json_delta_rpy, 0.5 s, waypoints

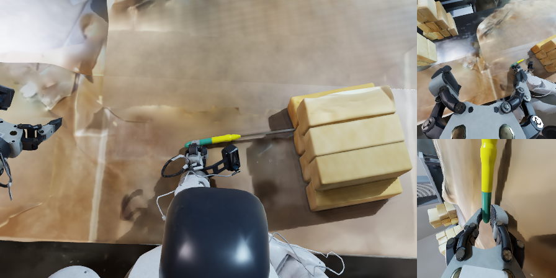R 418 44 28, 78 0 -62, -61 -20 -77, 17. L 355 354 507, 80 -20 -57, -25 -97 -1, 120. Camera 68 -7 1458, 25 1 -97, 5 -100 0

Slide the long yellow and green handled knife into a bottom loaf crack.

{"right": {"position": {"x": 0.6, "y": -12.0, "z": 0.0}, "rotation": {"roll": 0.0, "pitch": 0.2, "yaw": -0.4}, "grip": 0.00}}
